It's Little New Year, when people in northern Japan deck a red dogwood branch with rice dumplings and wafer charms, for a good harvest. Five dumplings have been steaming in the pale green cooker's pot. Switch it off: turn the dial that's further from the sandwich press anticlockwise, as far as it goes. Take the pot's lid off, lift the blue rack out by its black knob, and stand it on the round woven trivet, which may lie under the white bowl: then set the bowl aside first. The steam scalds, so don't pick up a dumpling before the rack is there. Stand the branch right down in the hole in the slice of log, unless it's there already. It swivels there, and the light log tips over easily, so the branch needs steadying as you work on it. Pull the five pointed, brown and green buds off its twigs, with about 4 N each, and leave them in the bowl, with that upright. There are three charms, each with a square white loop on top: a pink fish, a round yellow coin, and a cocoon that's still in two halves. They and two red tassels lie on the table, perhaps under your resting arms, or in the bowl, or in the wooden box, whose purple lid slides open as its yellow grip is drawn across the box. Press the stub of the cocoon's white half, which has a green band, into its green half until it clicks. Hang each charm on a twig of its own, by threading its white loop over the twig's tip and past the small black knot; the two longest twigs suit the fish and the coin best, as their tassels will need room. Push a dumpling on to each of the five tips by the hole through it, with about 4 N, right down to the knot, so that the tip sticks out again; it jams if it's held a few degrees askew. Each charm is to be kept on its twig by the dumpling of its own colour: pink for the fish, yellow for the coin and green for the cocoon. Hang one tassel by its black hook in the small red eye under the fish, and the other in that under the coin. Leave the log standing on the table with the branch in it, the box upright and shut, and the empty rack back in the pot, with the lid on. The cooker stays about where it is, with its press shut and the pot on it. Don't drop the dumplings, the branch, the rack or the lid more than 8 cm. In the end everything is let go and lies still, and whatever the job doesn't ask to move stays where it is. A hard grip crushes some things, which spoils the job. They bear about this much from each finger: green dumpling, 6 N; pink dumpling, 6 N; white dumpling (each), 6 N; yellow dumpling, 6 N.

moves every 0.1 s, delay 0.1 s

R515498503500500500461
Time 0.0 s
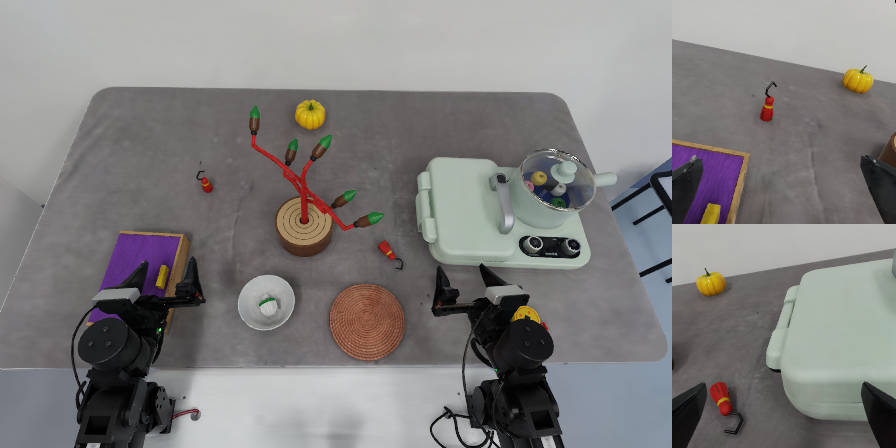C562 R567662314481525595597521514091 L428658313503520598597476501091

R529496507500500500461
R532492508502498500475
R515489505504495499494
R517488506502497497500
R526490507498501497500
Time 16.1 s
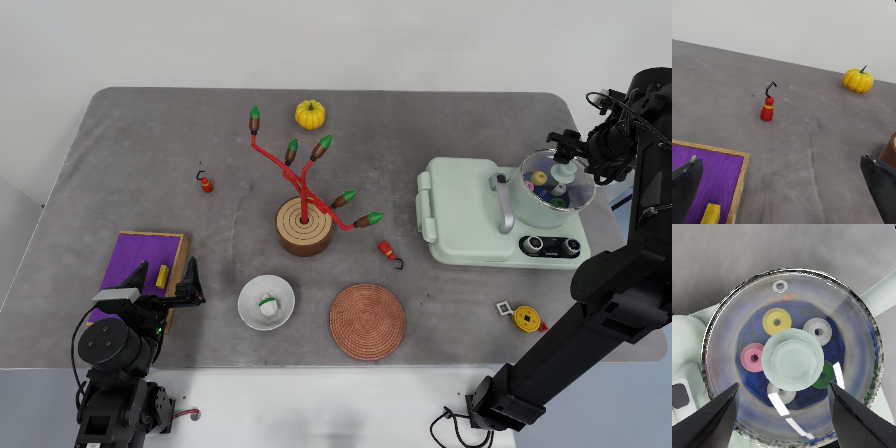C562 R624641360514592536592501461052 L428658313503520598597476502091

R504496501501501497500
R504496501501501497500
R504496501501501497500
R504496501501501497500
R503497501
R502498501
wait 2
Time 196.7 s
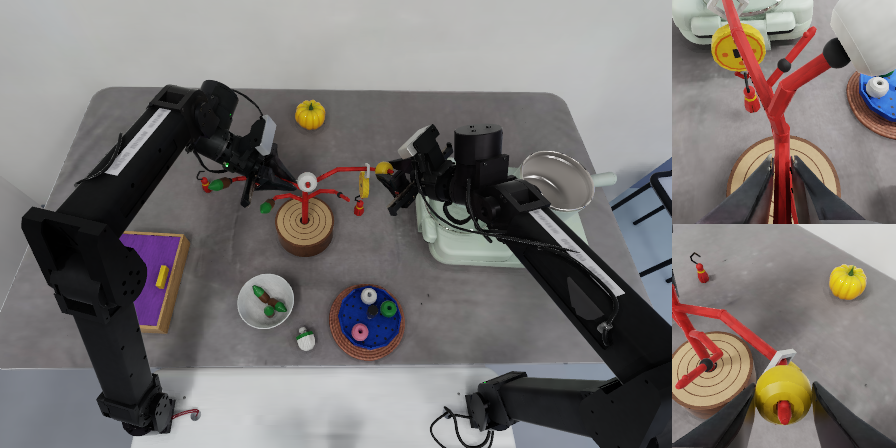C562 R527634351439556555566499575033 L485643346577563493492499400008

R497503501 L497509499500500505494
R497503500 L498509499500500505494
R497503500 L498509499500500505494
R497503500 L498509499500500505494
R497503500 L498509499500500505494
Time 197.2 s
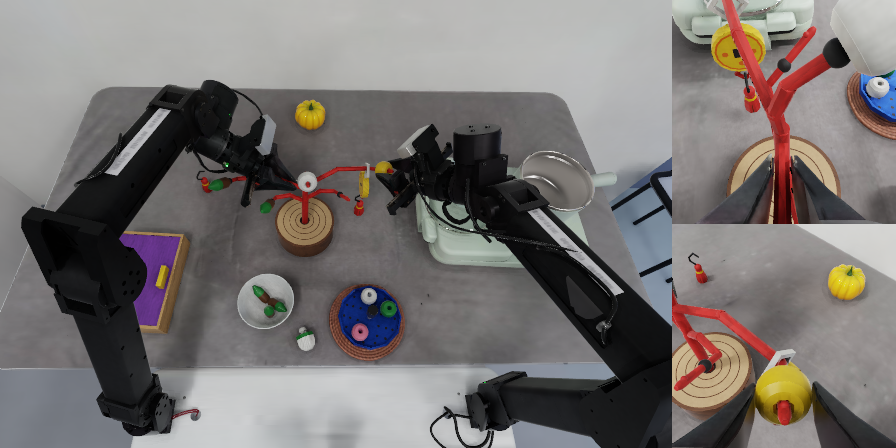C562 R527634351439556556567499574033 L485643346577563493492499400008

R497503500 L498509499500500505494
R498503500 L498508499500500505494
R498502499 L498509498500500505494
R498502498 L498509498500501505494
R498502498 L498509498500501505494
R498503498 L498508498500501505494
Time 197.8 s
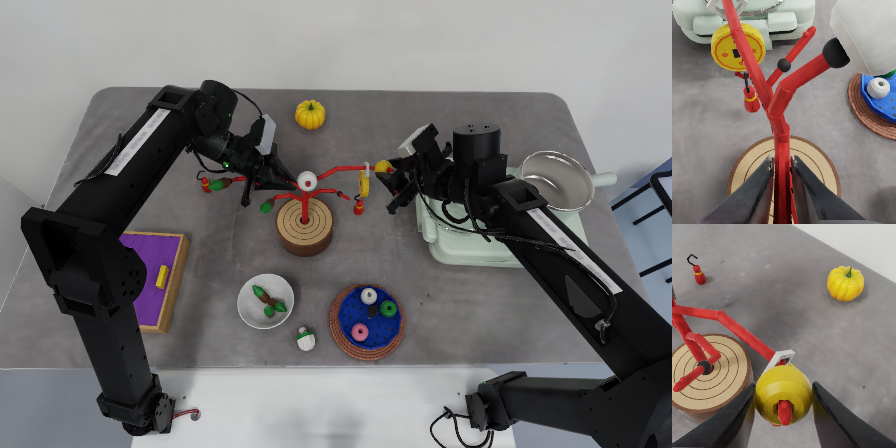C562 R527634351439556556567498574033 L485643346577563494493498400008

R498503498498498500514 L498500498500501505530
R498502498498498500514 L498491498500501505530
R500501499499499500508 L499490498501500503521
R502498500 L499492500
R511491493 L491483501
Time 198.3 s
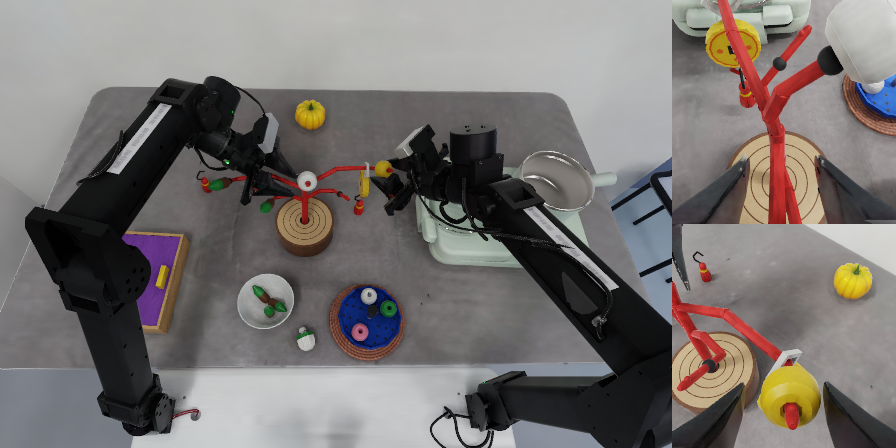C562 R526635351438557554566500575046 L485642346574567492492497400036

R519484485 L483469501
R520487475497501500500 L487458488498496503500
R516495470495501500500 L497458472494492506500
R503516464487501499500 L499462457491487510500
R493530461482503499500 L494465452490482512500
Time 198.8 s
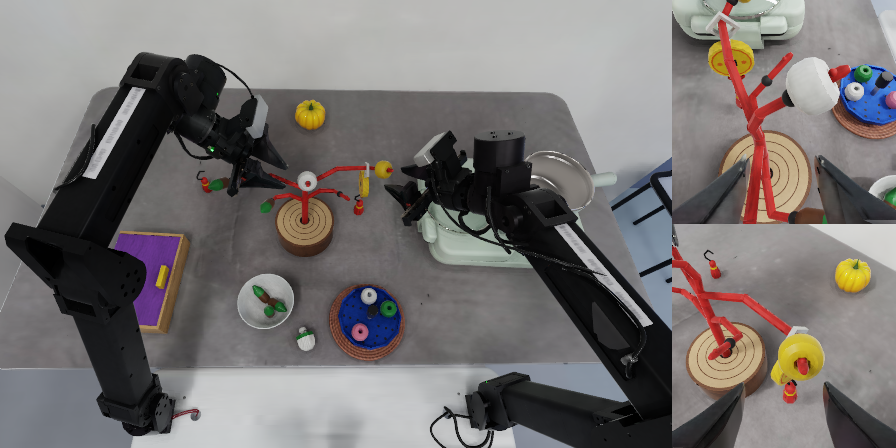C562 R531631342437558552566503575046 L482628340571570494498493400036

R485537458479504499500 L475485455486474516500
R484535459481505498500 L461503460483468519500
R482532461479507495500 L451515467483465520500
R481530462476509492500 L448518470485464520500
R481531462475512488500 L447521474487465519500
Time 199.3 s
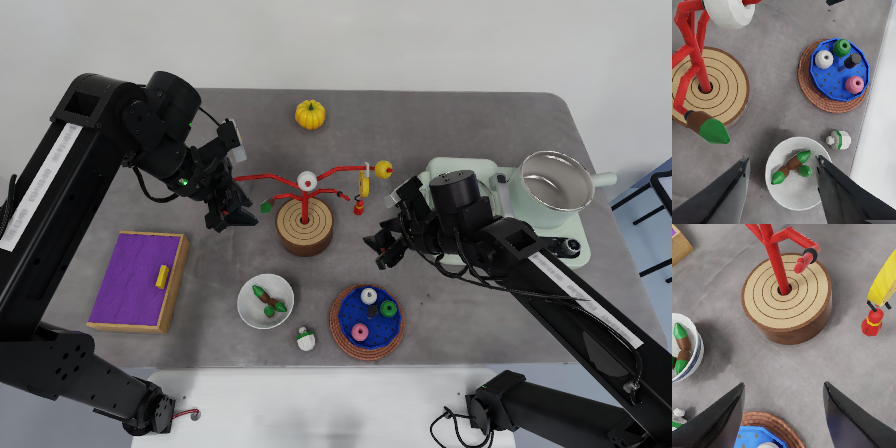C562 R521647322442574533569523569046 L469626320551586500542475413036

R481530461476513484500 L447522476489466518500
R481529462481513482500 L447525480490463519500
R481529462485513481500 L447527483491461520500
R481528463491513482500 L447531491494464518500
R481528464495512482500 L448534496496469516500
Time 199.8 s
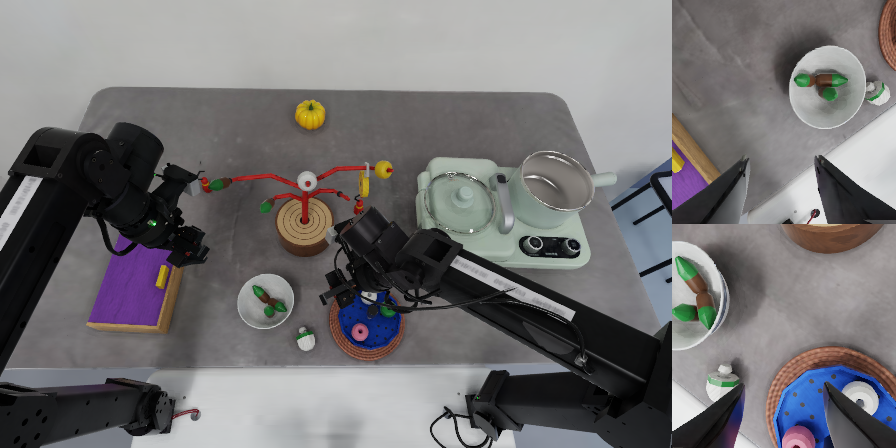C562 R508662303466593514583523551046 L445640308522598500587480455036

R481527466500511484500 L451536504498474514500
R481527467502510485500 L453537509500477512500
R480525468504509487500 L456539516502481511500
R479525469506508489500 L458541521502483511500
R491515484505506493500 L474524517503490508500
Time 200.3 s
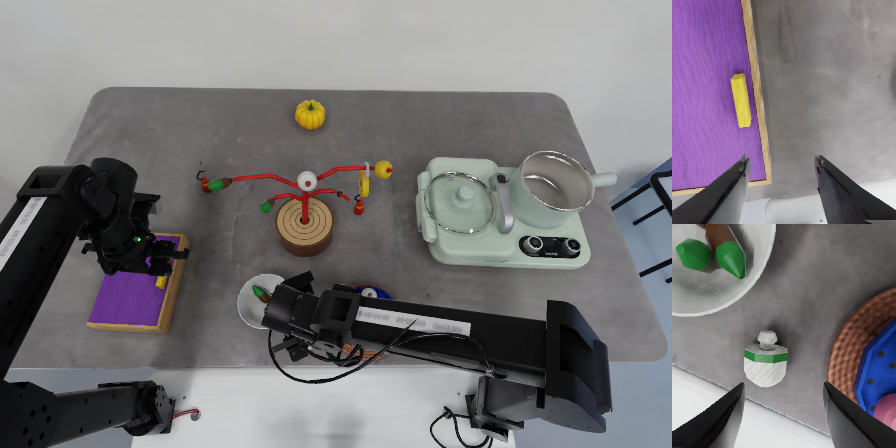C562 R495675283489598515591504542046 L423660309504600496600496492036

R502504499503505496500 L488506510503495504500
R506497508503504498500 L496496505503498502500
R506498507502502497500 L496496503502499502500
R507499506502501497500 L496496503503499502500
R507499506502501497500 L497496503503499502500
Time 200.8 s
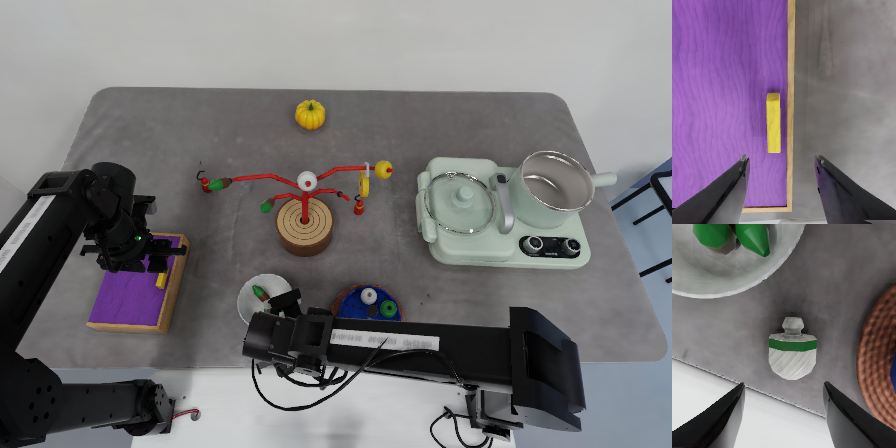C562 R492678280492598517592501539046 L419665312500600497600500498036

R508499505502501497500 L497496503502499502500
R507499505502501497500 L496496503
R508499506502501497500 L496496503502499502500
R508499506502501497500 L497495503503499502500
R507499505502501497500 L496495503503499502500
R507499505502501497500 L496495503503499502500
R508499506502501497500 L497496503503499502500
R508499506502501497500 L497496503503499502500
R507499505502501497500 L496496503502499502500
R508499506502501497500 L496496502
R508499506502501497500 L497496502
R507499505502501497500 L497496503503500502500
R507499505502501497500 L497496503503500502500
R507499506502501497500 L496496503502499502500
R507499506502501497500 L497496502
R508499505502501497500 L497496502
R508499506502501497500 L496495503503500502500
R507499506502501497500 L496495503503500502500
R507499505502501497500 L497496503503499502500
R507499505502501497500 L496505504503500502500
R507499506502501497500 L495513505503501502500
R508499506502501497500 L495511505503501502500
